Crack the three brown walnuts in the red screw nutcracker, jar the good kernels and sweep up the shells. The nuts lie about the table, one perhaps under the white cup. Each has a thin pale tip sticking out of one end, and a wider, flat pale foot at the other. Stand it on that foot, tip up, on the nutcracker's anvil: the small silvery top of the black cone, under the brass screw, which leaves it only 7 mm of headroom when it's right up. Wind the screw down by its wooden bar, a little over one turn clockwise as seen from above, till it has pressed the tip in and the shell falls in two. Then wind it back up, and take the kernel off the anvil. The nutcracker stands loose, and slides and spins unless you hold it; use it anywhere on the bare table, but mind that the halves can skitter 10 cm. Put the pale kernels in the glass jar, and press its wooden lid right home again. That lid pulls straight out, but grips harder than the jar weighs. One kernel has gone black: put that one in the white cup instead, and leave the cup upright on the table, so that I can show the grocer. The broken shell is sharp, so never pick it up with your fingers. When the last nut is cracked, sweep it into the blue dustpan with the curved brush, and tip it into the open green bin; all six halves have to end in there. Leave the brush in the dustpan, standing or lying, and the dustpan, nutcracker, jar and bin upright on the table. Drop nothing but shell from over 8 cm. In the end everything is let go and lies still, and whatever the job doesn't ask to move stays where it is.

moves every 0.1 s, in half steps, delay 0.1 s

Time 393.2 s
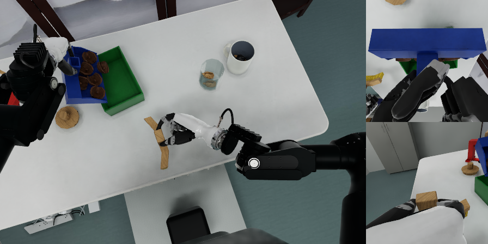C575 R479666289412533465471521593037e591625269 L420655339528596507476500597034e417590245

L543492510493502527490
L534498505495504515490
L515500501497502508490
L506500500
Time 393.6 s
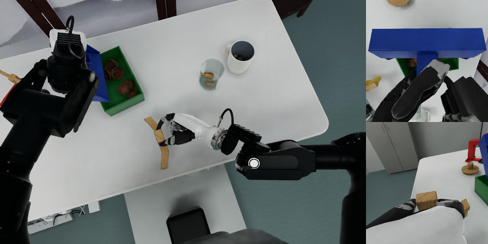C575 R479666289412533465471521593037e591625269 L427653341511599503477499597034e428590250

hold
hold
hold
hold
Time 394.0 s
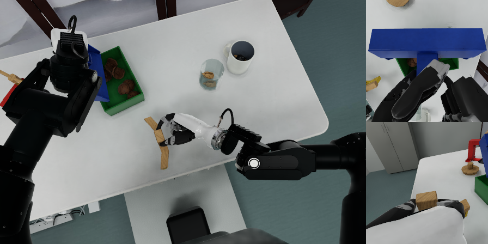C575 R479666289412533465471521593037e591625269 L427653341510599503477499597034e429590250

hold
hold
hold
hold
